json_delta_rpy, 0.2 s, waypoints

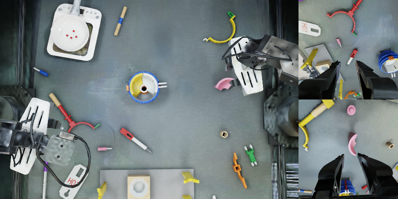R 120 -236 106, -10 -2 -99, -97 -21 10, 29. L -43 227 233, -8 -25 -96, 96 -28 -1, 24. Camera 0 7 849, 7 0 -100, 0 -100 0

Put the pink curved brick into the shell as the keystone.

{"right": {"position": {"x": 0.0, "y": 0.1, "z": -7.3}, "rotation": {"roll": 0.3, "pitch": -0.3, "yaw": 0.3}}, "left": {"position": {"x": 0.0, "y": 0.0, "z": -0.1}, "rotation": {"roll": 0.1, "pitch": 0.0, "yaw": 0.0}, "grip": 0.41}}
